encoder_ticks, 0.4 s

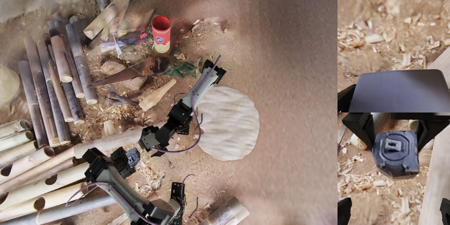R joints 59 41 35 -33 15 11, 170 -34 192, 61 51 -61, 64 -77 1, 90. L joints -29 106 89 -80 15 -68, 257 39 144, -21 -17 -96, 64 -77 0, 77. Camera 68 -5 940, 3 -26 -96, -99 -11 0
2714,2516,2443,1678,2219,2174,90,1719,3249,3065,1139,2214,1273,77

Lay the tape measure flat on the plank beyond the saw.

2688,2571,2420,1765,2197,2158,90,1719,3249,3065,1139,2214,1273,36
